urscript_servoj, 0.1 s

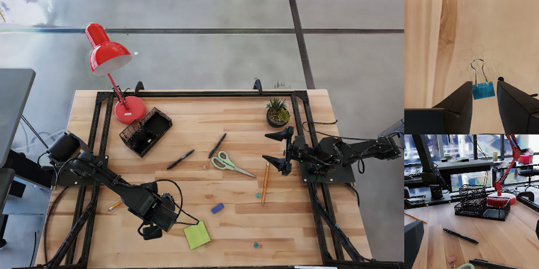R joints 9 1 1 2 23 3, 30 -220 192, 24 97 1, 97 -24 -7, 80. L joints -33 105 71 -57 0 -42, -175 190 59, 0 1 -100, -99 -16 -1, 15. Camera -305 23 1026, 42 -2 -91, -2 -100 1
servoj([0.1587, 0.0244, 0.0096, 0.0325, 0.3999, 0.0593]) # right
rq_move(0) # right
servoj([-0.5744, 1.8259, 1.2469, -1.0013, -0.0023, -0.7297]) # left
rq_move(206) # left

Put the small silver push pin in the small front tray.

servoj([-0.5294, 1.7719, 1.1808, -0.9971, -0.0142, -0.5853]) # left
rq_move(255) # left
